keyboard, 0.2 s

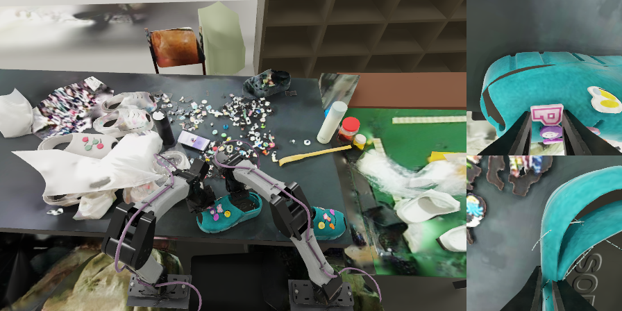R 24 941 430, 12 99 3, 31 -1 -95, 6. L -95 912 368, 30 95 1, 88 -28 38, 26. Camera 1007, 0 83 55, 100 0 0

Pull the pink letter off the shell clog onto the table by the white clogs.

R> x6 L> a2 r9 w1 x26
